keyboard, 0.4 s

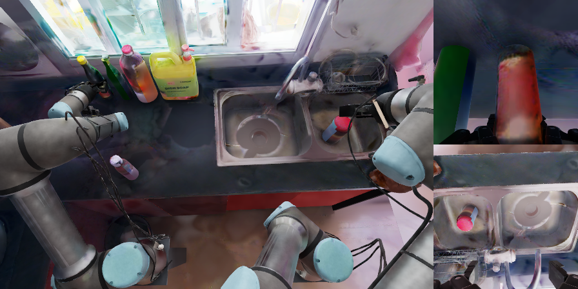R 376 575 342, -3 89 46, -100 -3 -1, 87. L -552 877 697, 5 49 87, -100 2 5, 52. Camera 987, -2 92 40, 100 2 0

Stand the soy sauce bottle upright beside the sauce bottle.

L> s1 x39
